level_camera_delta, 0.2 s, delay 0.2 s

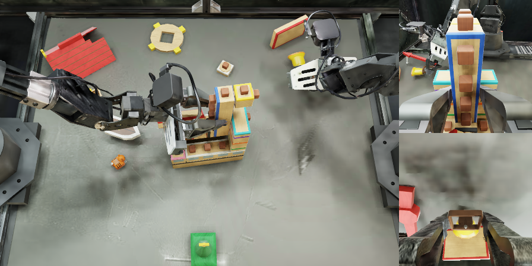R 255 807 488, -13 82 56, -97 -1 -22, 38. L 38 677 323, 96 25 13, 13 1 -99, 31. Camera 839, 0 92 38, 100 0 0

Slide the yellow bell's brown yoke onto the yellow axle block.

R492468504502500503462 L500500500500500500469
